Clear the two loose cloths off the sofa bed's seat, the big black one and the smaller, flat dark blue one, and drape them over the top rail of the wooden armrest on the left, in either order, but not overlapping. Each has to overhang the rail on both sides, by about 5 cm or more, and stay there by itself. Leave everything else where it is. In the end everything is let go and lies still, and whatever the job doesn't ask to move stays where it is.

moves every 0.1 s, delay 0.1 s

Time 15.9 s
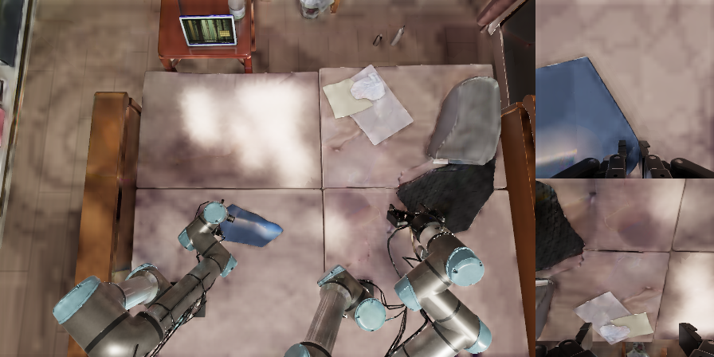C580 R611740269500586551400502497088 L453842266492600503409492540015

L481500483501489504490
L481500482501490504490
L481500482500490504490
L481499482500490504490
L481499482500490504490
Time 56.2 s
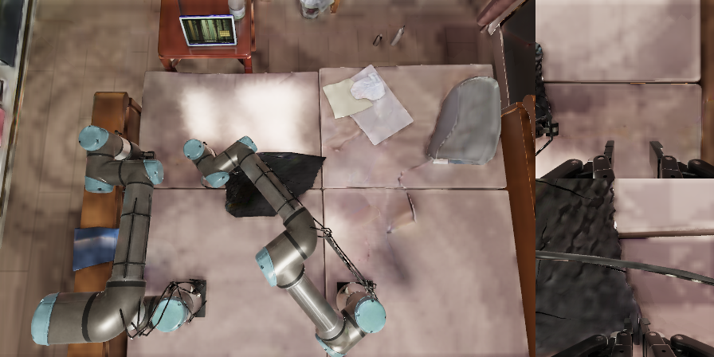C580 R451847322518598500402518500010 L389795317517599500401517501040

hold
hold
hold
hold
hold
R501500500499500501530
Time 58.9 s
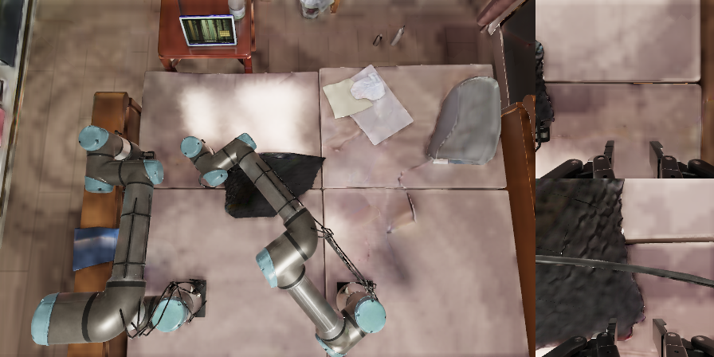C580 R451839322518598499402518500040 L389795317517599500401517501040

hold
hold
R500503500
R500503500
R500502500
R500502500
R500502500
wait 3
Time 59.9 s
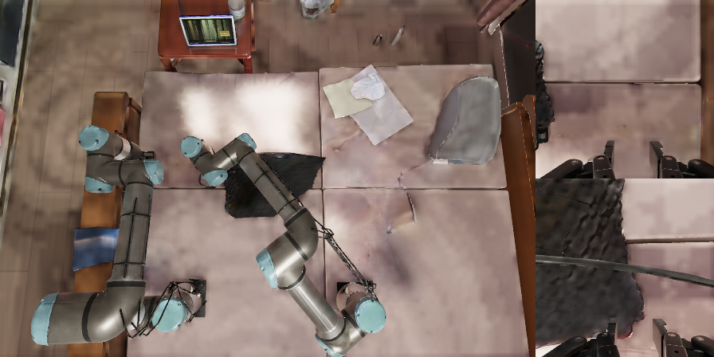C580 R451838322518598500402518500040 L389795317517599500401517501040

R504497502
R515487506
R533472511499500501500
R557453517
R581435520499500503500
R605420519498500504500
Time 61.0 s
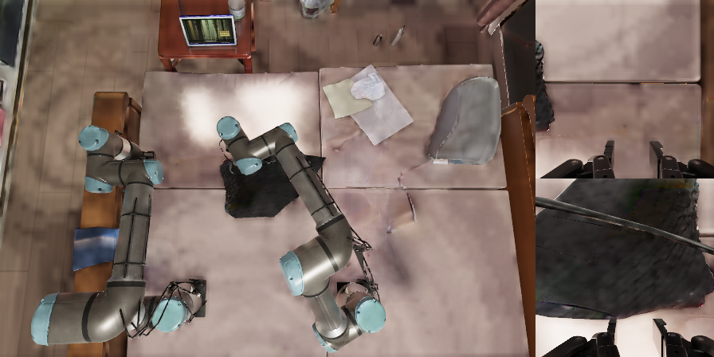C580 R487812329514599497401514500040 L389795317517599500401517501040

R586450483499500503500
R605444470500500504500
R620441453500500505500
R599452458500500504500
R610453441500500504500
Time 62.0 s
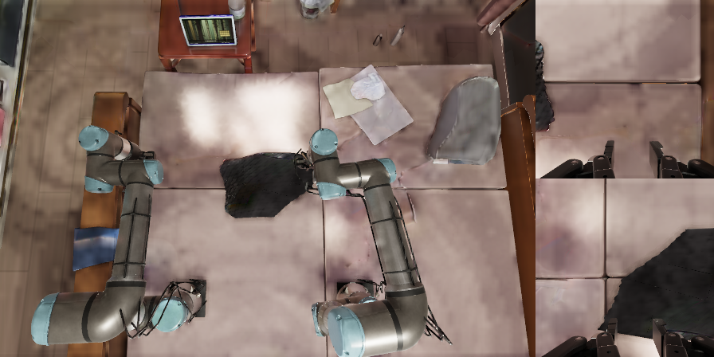C580 R550783305506600496400506500040 L389795317517599500401517501040

R565496418502500503500
R559503414502500503500
R555510410502500503500
R548516411503500503500
R538520419503500503500
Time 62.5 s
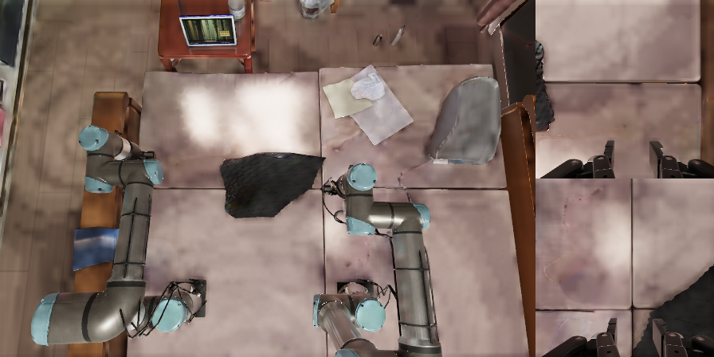C580 R571781280503600498400503500040 L389795317517599500401517501040

R528520433502500502500
R519517451
R511512469
R506507482
R503504491
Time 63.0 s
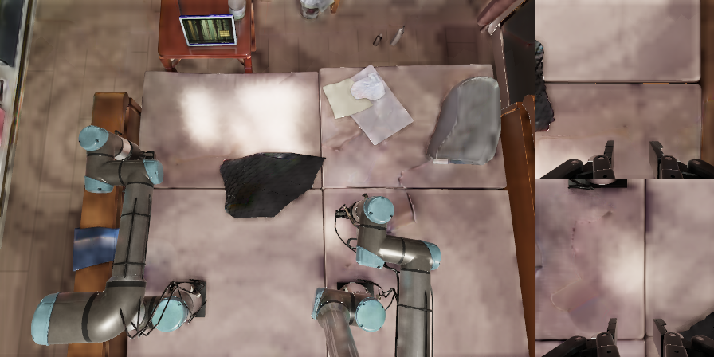C580 R580787262500600499400500500040 L389795317517599500401517501040

R501502495
R501501498
hold
hold
hold
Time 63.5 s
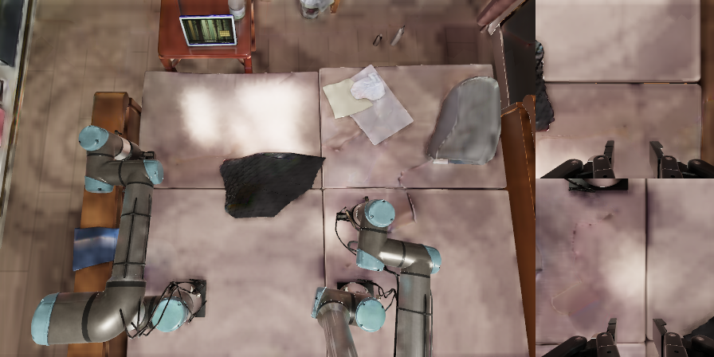C580 R581787260500600499400500500040 L389795317517599500401517501040

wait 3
L508506503500500499500
L531523511500501498500
L564548519500503497500
L601575523500505496500
L590566519500505496500
L611581513500506495500
L584561506499504496500
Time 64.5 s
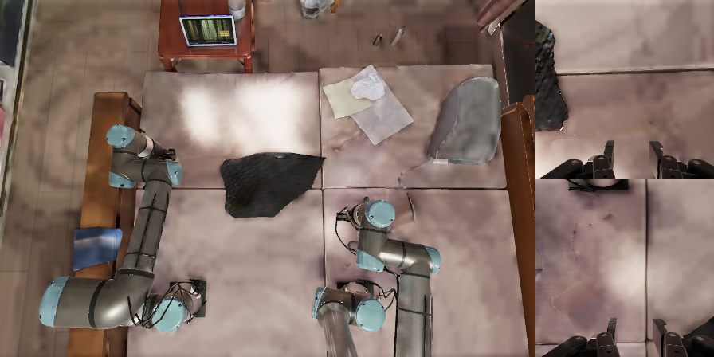C580 R581787260500600499400500500040 L407808323519598500402519504040

L601572498499505496500
L610578489498506496500
L590563488499505497500
L587562483499505497500
L568549483499504497500
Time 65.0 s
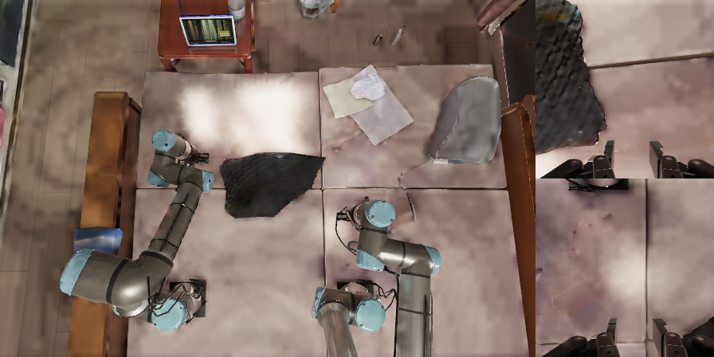C580 R581787260500600500400500500040 L437829323523597499403523509040

L548535486499503498500
L531522490
L517512494
L509507496
L504504498
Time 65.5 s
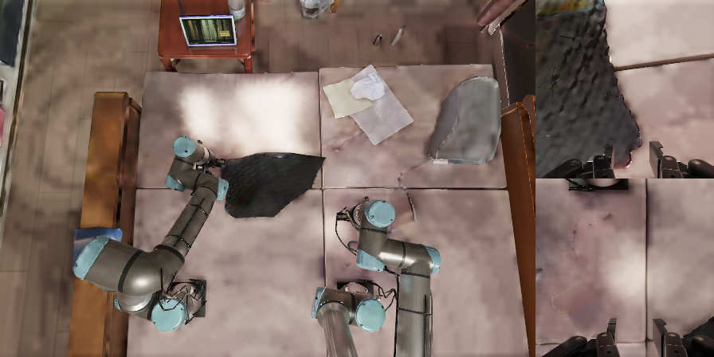C580 R581787260500600500400500500040 L451839320525597497404525512040

L502503498
L501502499
hold
hold
hold
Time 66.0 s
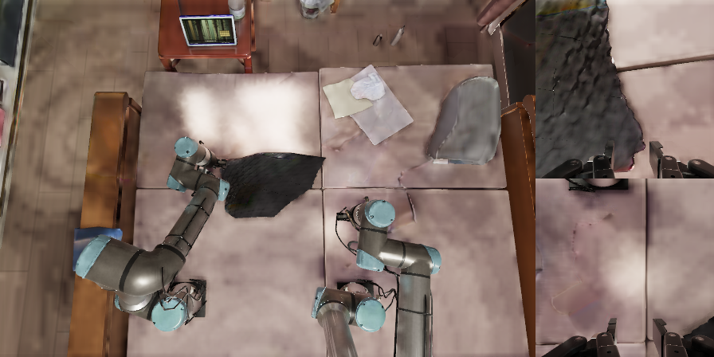C580 R581787260500600499400500500040 L452840320525597497404526512040

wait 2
L499500500500500500490
L499501500500500500490
L499502500500500500490
L499503500
L499504500
L499504501
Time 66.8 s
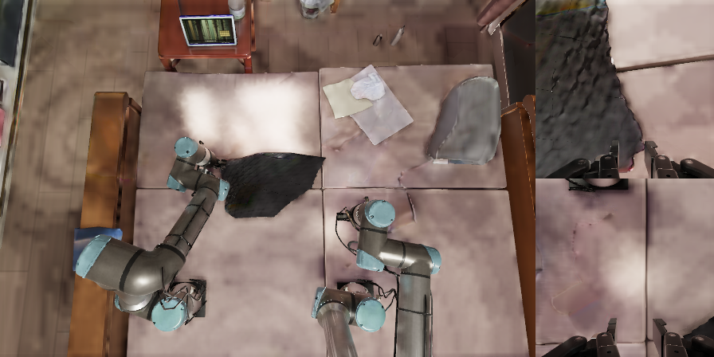C580 R581787260500600500400500500040 L451840320525597497404526512029

L499505501
L499505501
L499505500
L499504500
L499504500
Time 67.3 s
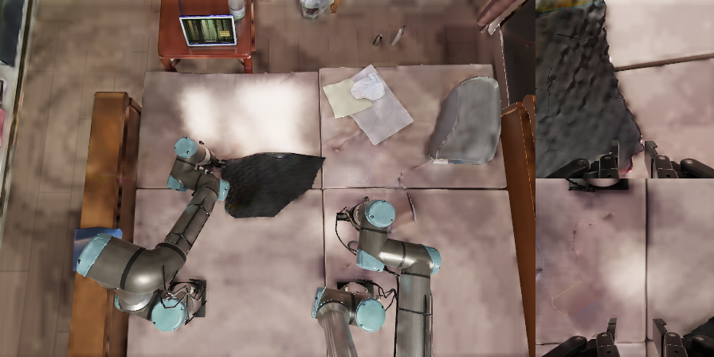C580 R581787260500600500400500500040 L451841320525597497404526512029

L499504500
L499504500
L499505501
L500505501
L500505501
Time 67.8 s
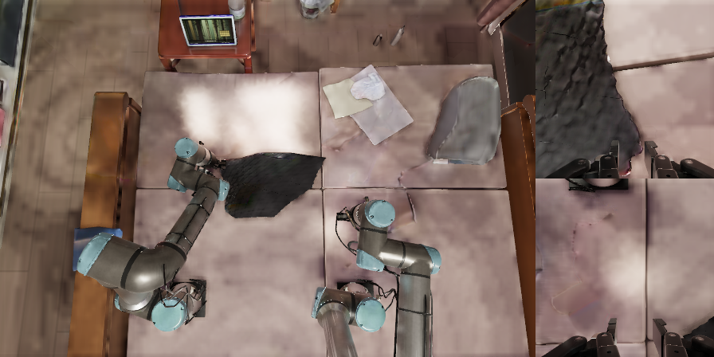C580 R581787260500600500400500500040 L451842320525597497404526512029

L500504500
L499504500
L499504500
L499504500
L499505500
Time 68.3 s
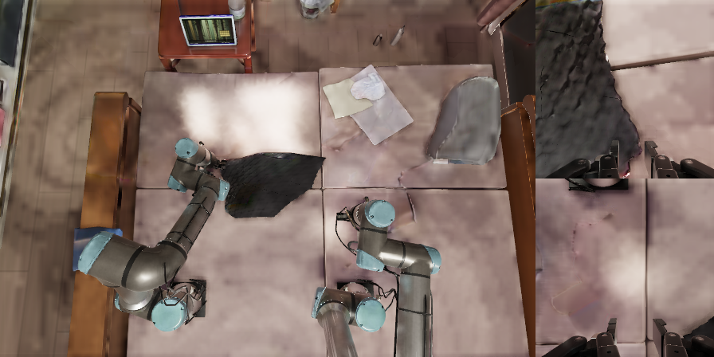C580 R581787260500600499400500500040 L451844320525597497404526512029

L499505500
L499505501
L499504501
L499503501
L500503500
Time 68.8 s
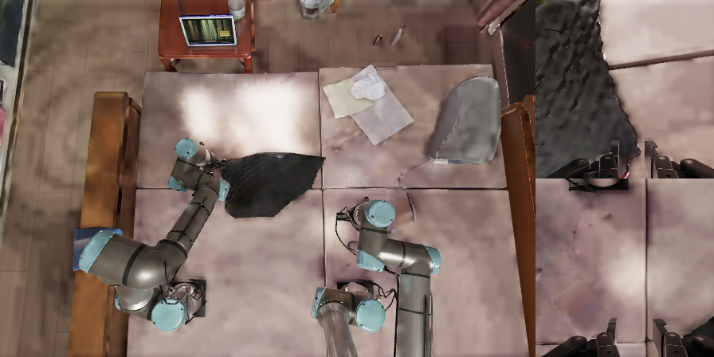C580 R581787260500600499400500500040 L451845320525597497404526512029

L500503500
L500504500
L500504500
L500504500
L500504500
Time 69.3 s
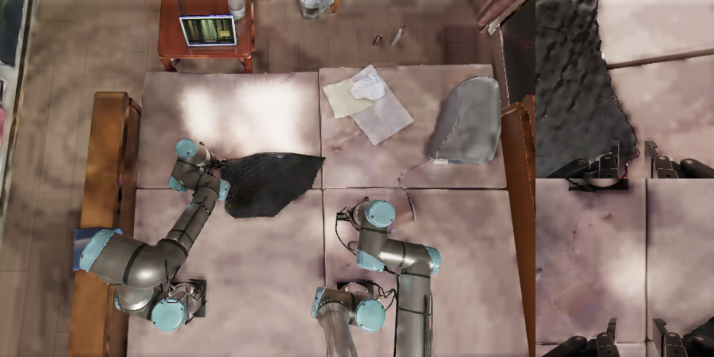C580 R581787260500600499400500500040 L451846320525597497404526512029

L500503500
L500503500
L500503500
L500504500
L500504500
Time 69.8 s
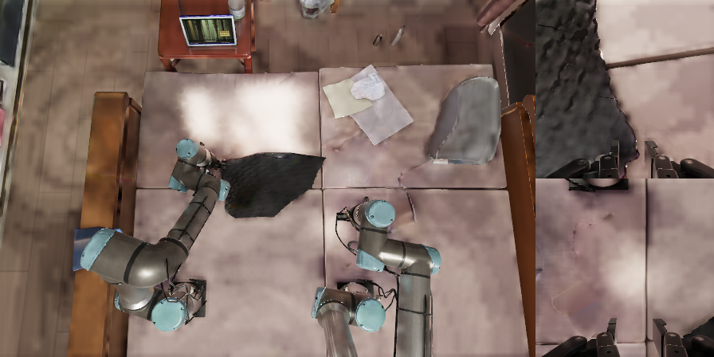C580 R581787260500600499400500500040 L451847320525597497404526512029

L500504499
L500504499
L500503499
L500503500
L500503500
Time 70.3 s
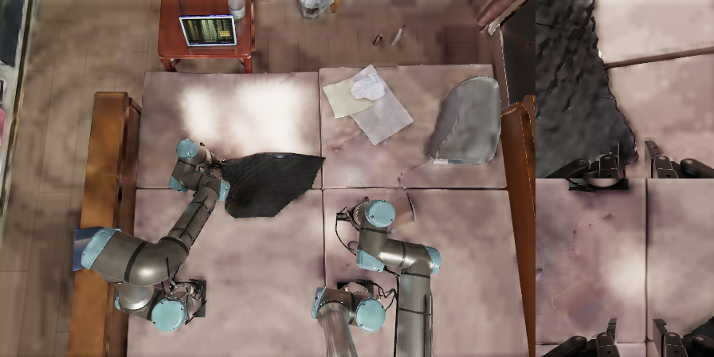C580 R581787260500600499400500500040 L451848320525597497404526512029

L500504500
L500504500
L500504500
L500500500
hold
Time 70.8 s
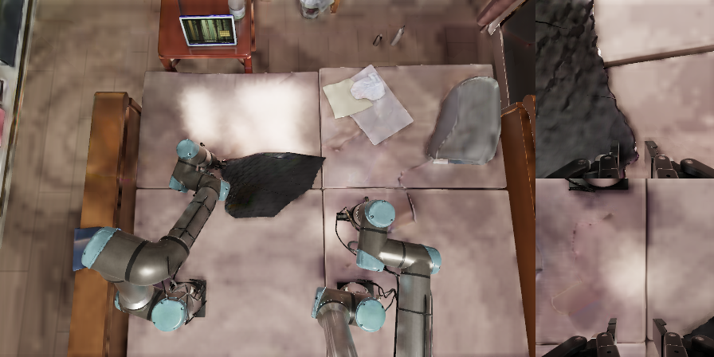C580 R581787260500600499400500500040 L451849321526597497404526512029

L500499499
L500498499
L500497500
L500496500
L500496500
L504496500501500500494
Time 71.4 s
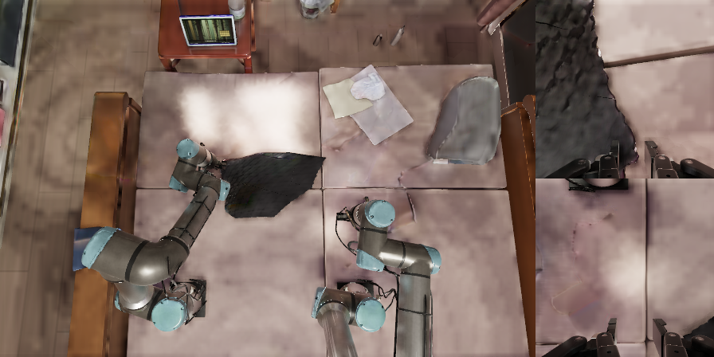C580 R581787260500600500400500500040 L451849320525597497404526512029

L508497500501500500494
L509498500501500500470
L509500499500500500470
L506500499500500500476
L504500499500500500477
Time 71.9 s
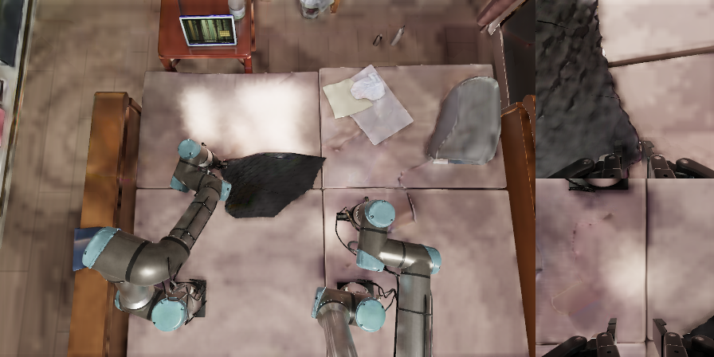C580 R581787260500600500400500500040 L452848320525597497404526512018

L502493500501500508487
L500485500503500517488
L499477500504500525488
L498469501505500530490
L498466501506500532490
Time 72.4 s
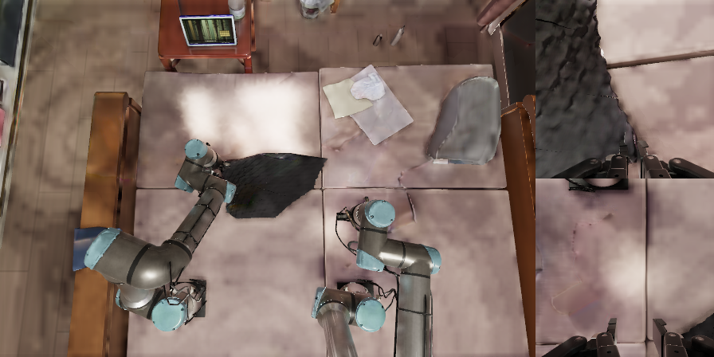C580 R581787260500600500400500500040 L453846320514599498402514512012

L497464502506500534490
L498463502506500534490
L498462502506501535490
L497461502506501535490
L496459502506501535490
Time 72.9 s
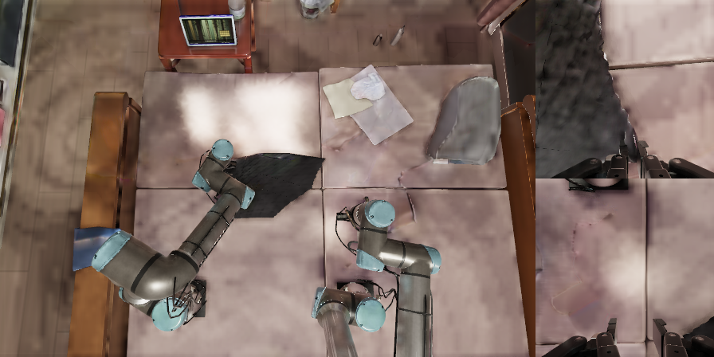C580 R581787260500600500400500500040 L452837320479598502403479512012

L497468501505501526490
L498477501504501518490
L499486501502500510490
L500493501501500505490
L500496501
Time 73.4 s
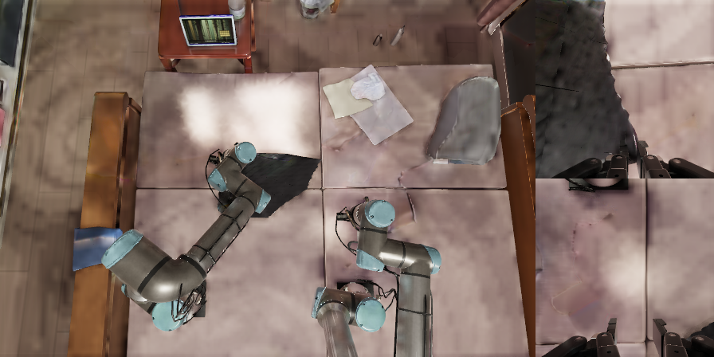C580 R581787260500600500400500500040 L451828321456589506411455511012

L500498500
hold
hold
hold
hold
